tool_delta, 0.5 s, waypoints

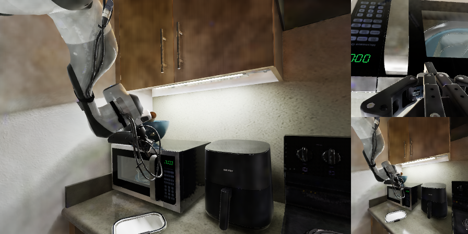R -131 167 792, 30 83 47, -84 0 53, 0. Camera 425, 0 0 100, 100 2 0

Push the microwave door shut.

R534502443499500499561
